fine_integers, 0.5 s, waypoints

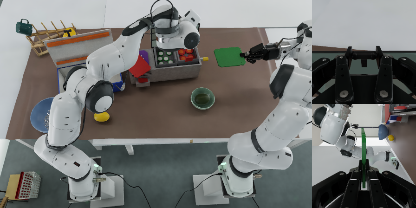R 448 -405 302, -12 99 0, 0 0 -100, 7. L 693 -94 311, 87 11 -47, 11 -99 -2, 43. Camera -230 27 1163, 44 -1 -90, -2 -100 0
44834,-40496,30178,-15733,-989,974,720,69290,-9388,31127,-26277,-1353,-15722,4331

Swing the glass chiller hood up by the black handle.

44842,-40495,30171,-15734,-997,979,3,72668,-9183,30003,-25898,-1303,-16546,283
